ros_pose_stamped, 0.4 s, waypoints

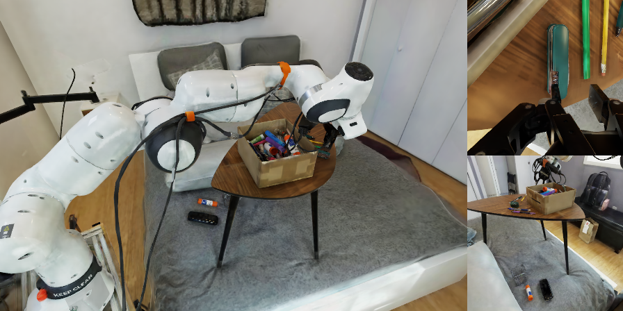R 840 -123 62, 33 30 -90, 82 38 43, 30. Camera 138 -533 552, 47 66 -58, 81 -58 -1
pose: {position: {x: 0.8398, y: -0.1225, z: 0.0618}, orientation: {x: 0.511, y: 0.829, z: 0.218, w: 0.064}}
gripper: {position: 0.0302}

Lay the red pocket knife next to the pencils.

pose: {position: {x: 0.7326, y: -0.2048, z: 0.0871}, orientation: {x: 0.660, y: 0.731, z: 0.171, w: -0.024}}
gripper: {position: 0.0304}
